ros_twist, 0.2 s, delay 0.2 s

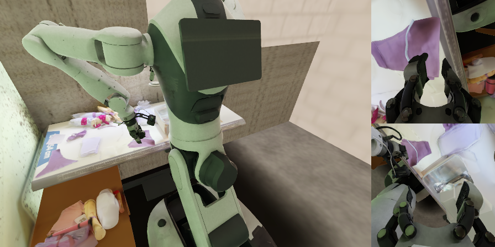R 305 51 327, 14 26 -96, 79 -60 -5, 90. L 186 207 42, -9 -22 -97, -92 40 -1, 24. Camera -576 353 629, 73 -41 -55, -49 -87 0

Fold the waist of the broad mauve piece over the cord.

right_twist: {linear: {x: 0.000, y: 0.000, z: 0.000}, angular: {x: 0.00, y: 0.00, z: 0.00}}
right_gripper: {position: 0.090}
left_twist: {linear: {x: 0.002, y: 0.000, z: -0.020}, angular: {x: 0.00, y: 0.00, z: 0.00}}
left_gripper: {position: 0.023}
